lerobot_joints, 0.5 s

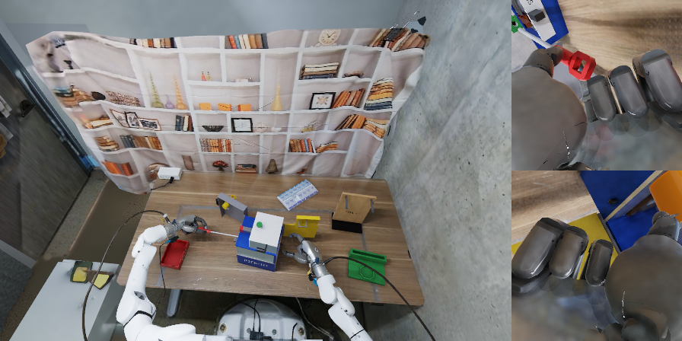R joints -80 -41 -11 -121 -10 -6 -6, 483 -112 144, 34 76 -55, -91 41 -1, 70, tips -66 -116 239, -64 -201 239, -21 -135 138, -1 -137 134, 13 -143 127. L joints 33 52 24 -62 -17 -14 -46, 559 298 124, -27 -82 -50, 82 7 -56, 14, tips -59 154 215, -60 177 215, -33 154 123, -15 157 118, 1 164 112. Camera -62 9 1343, 64 3 -77, 4 -100 -1
{"right_j1.pos": -79.8, "right_j2.pos": -41.4, "right_j3.pos": -10.8, "right_j4.pos": -121.4, "right_j5.pos": -9.9, "right_j6.pos": -6.0, "right_j7.pos": -6.4, "right_grip.pos": 74, "right_thumb_x.pos": -65.5, "right_thumb_y.pos": -115.8, "right_thumb_z.pos": 239.0, "right_index_x.pos": -64.1, "right_index_y.pos": -200.9, "right_index_z.pos": 239.4, "right_middle_x.pos": -20.7, "right_middle_y.pos": -135.0, "right_middle_z.pos": 138.2, "right_ring_x.pos": -0.7, "right_ring_y.pos": -136.7, "right_ring_z.pos": 133.7, "right_little_x.pos": 13.4, "right_little_y.pos": -142.8, "right_little_z.pos": 127.1, "left_j1.pos": 33.2, "left_j2.pos": 52.4, "left_j3.pos": 24.0, "left_j4.pos": -61.5, "left_j5.pos": -17.4, "left_j6.pos": -14.2, "left_j7.pos": -46.4, "left_grip.pos": 14, "left_thumb_x.pos": -59.3, "left_thumb_y.pos": 153.8, "left_thumb_z.pos": 214.6, "left_index_x.pos": -60.0, "left_index_y.pos": 177.4, "left_index_z.pos": 215.1, "left_middle_x.pos": -32.7, "left_middle_y.pos": 154.0, "left_middle_z.pos": 123.4, "left_ring_x.pos": -14.6, "left_ring_y.pos": 157.3, "left_ring_z.pos": 117.6, "left_little_x.pos": 1.1, "left_little_y.pos": 163.8, "left_little_z.pos": 112.4}

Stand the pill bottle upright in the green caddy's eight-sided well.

{"right_j1.pos": -76.1, "right_j2.pos": -45.0, "right_j3.pos": -10.6, "right_j4.pos": -114.4, "right_j5.pos": -4.7, "right_j6.pos": 5.0, "right_j7.pos": 1.0, "right_grip.pos": 73, "right_thumb_x.pos": -65.9, "right_thumb_y.pos": -115.0, "right_thumb_z.pos": 238.9, "right_index_x.pos": -64.1, "right_index_y.pos": -200.9, "right_index_z.pos": 239.4, "right_middle_x.pos": -20.7, "right_middle_y.pos": -135.0, "right_middle_z.pos": 138.2, "right_ring_x.pos": -0.7, "right_ring_y.pos": -136.7, "right_ring_z.pos": 133.7, "right_little_x.pos": 13.4, "right_little_y.pos": -142.8, "right_little_z.pos": 127.1, "left_j1.pos": 32.8, "left_j2.pos": 52.8, "left_j3.pos": 24.5, "left_j4.pos": -63.2, "left_j5.pos": -16.6, "left_j6.pos": -12.4, "left_j7.pos": -46.8, "left_grip.pos": 0, "left_thumb_x.pos": -59.4, "left_thumb_y.pos": 153.4, "left_thumb_z.pos": 214.9, "left_index_x.pos": -59.8, "left_index_y.pos": 177.0, "left_index_z.pos": 214.9, "left_middle_x.pos": -32.7, "left_middle_y.pos": 154.0, "left_middle_z.pos": 123.4, "left_ring_x.pos": -14.6, "left_ring_y.pos": 157.3, "left_ring_z.pos": 117.6, "left_little_x.pos": 1.1, "left_little_y.pos": 163.8, "left_little_z.pos": 112.4}
